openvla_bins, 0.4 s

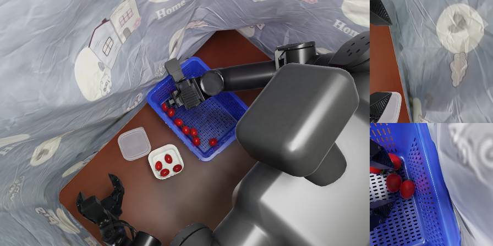R -33 -90 1271, -20 4 98, 88 -43 19, 53. L -301 197 1081, -44 -54 72, 84 -53 11, 103. Camera 1273, 0 -22 -98

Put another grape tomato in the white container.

126 129 139 128 128 128 130 128 128 128 128 128 128 255
